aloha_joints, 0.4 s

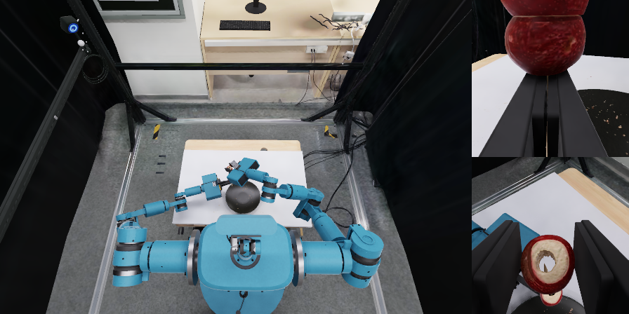R joints 146 -100 23 106 24 -84 -141, 448 70 295, 49 62 -61, 78 -63 0, 27. L joints -105 -62 164 -83 -1 -29 -21, 448 70 110, 27 -96 0, -96 -27 0, 1. Camera -99 18 1387, 49 2 -87, 1 -100 -1
[-1.839, -1.088, 2.869, -1.456, -0.017, -0.501, -0.371, 0.01, 2.555, -1.753, 0.410, 1.841, 0.420, -1.468, -2.468, 0.38]

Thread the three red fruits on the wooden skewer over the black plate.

[-1.841, -1.088, 2.863, -1.456, -0.018, -0.502, -0.369, 0.00, 2.547, -1.751, 0.401, 1.840, 0.406, -1.462, -2.463, 0.35]
